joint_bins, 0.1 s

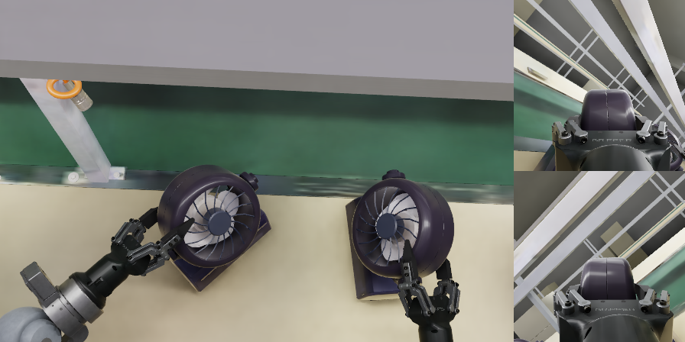R joints -99 41 8 111 75 44 -6, 417 -264 185, 99 12 12, 17 -74 -66, 81. L joints 91 -51 -23 -106 -69 6 29, 450 119 185, 72 -69 1, -53 -54 65, 79. Camera 157 -19 1151, 36 2 -93, 5 -100 0

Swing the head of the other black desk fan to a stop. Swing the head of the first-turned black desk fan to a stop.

127 130 130 127 147 123 114 103 127 126 127 131 116 136 128 93
